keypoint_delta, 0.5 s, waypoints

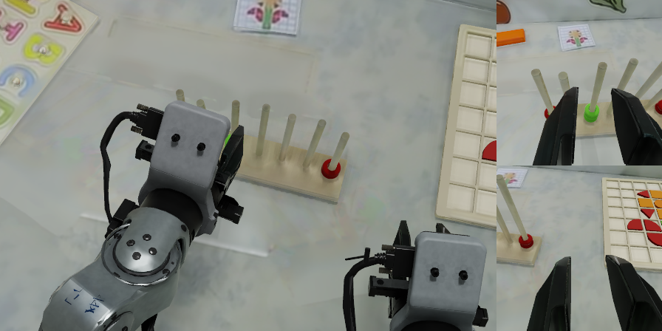R 152 623 170, 11 42 90, 99 0 -12, 25. L -24 607 262, 33 42 84, 93 2 -37, 25. Camera 711, 0 94 35, 100 0 0

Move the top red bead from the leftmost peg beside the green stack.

R500500500504500499495500501 L426552513535499471551499484
